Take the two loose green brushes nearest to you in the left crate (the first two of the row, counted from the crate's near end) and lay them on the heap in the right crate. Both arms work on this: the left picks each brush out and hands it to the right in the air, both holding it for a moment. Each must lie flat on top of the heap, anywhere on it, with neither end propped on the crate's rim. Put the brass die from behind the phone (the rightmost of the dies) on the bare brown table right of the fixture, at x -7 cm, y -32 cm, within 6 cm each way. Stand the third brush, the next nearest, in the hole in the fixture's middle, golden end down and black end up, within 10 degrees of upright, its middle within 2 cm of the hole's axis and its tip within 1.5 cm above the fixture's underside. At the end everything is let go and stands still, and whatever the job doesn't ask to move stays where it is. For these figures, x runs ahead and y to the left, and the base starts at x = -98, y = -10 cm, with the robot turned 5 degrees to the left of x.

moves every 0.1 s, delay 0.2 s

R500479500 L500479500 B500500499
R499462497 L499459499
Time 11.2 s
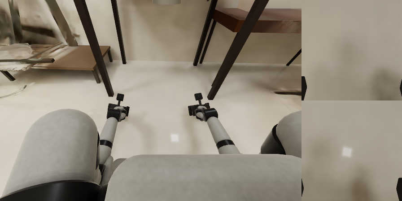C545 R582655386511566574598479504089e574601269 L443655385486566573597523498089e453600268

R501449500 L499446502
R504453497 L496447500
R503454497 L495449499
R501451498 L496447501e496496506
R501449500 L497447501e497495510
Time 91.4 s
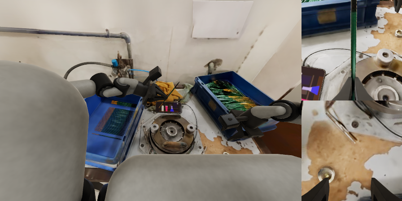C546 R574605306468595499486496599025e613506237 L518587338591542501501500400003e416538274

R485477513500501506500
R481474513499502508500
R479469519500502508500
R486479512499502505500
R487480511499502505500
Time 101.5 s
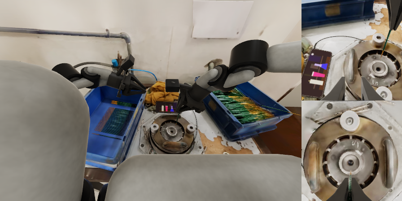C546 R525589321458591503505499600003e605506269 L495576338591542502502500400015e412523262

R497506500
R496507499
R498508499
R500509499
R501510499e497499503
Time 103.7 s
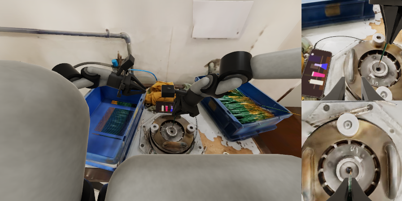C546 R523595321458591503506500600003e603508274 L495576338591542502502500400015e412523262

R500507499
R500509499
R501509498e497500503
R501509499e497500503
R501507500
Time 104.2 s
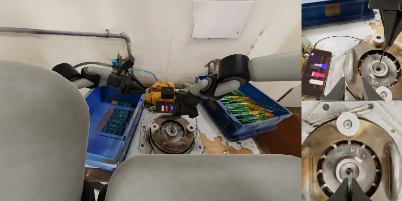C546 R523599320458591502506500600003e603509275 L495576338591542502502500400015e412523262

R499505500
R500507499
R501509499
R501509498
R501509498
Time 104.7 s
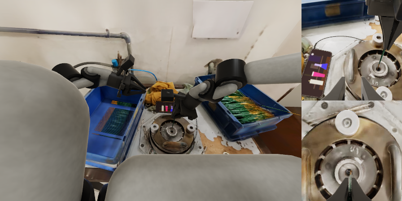C546 R523601321458590503506500600003e603509276 L495576338591542502502500400015e412523262

R500509499
R501509499
R501509498
R501509498
R500508498
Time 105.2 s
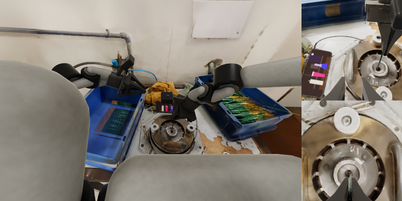C546 R523604321458590503506500600003e602511278 L495576338591542502502500400015e412523262

R500509498
R501510498
R501509499
R500508499
R500509499
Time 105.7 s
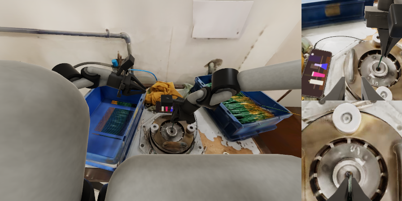C546 R523607321458591503506500600003e602513279 L495576338591542502502500400015e412523262

R501509498
R501509498
R500509498
R500508498
R501505498
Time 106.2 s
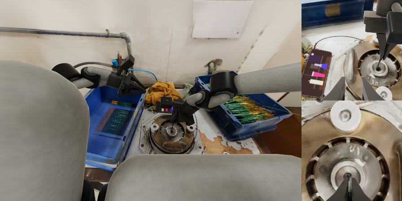C546 R523610321457590503506500600003e602514280 L495576338591542502502500400015e412523262

R500500500
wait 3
R500501499500500500534
R500501500500500500534
R500501499500500500525
R500501499500500500506
hold
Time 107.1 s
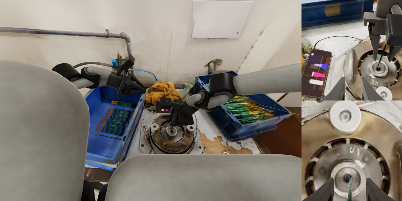C546 R523610321457590503506500600035e602514280 L495576338591542502502500400015e412523262

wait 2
R510486499
R519473499
R525463501
R526463501
R525464499
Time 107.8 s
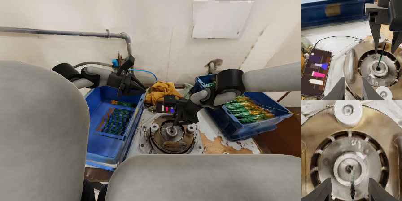C546 R530604319458591502505500600035e606511272 L497578336590542503503500400015e414524259

R525464500
R515478500
R505490501
R499498498
R499498498
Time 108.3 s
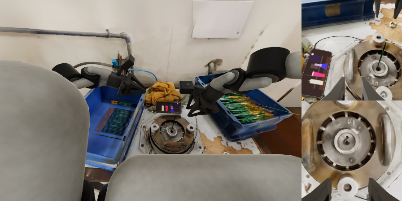C546 R538591321458591504507499600035e607503260 L496576338591542502502500400015e412523262

R499498499
hold
hold
hold
hold
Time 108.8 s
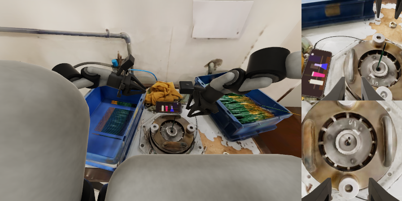C546 R537591321458591504507499600035e607503260 L495576338591542502502500400015e412523262

hold
hold
hold
hold
hold
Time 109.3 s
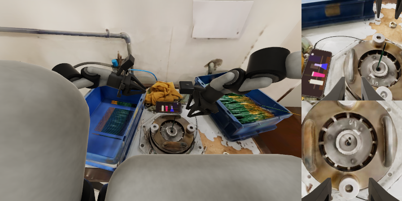C546 R537591320458591503506499600035e607503260 L495576338591542502502500400015e412523262

hold
hold
hold
hold
hold
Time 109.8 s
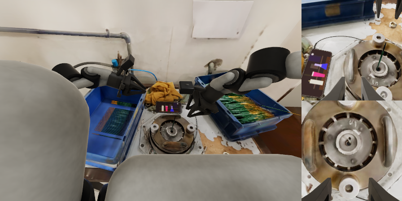C546 R537591320458591503506499600035e607503260 L495576338591542502502500400015e412523262

done
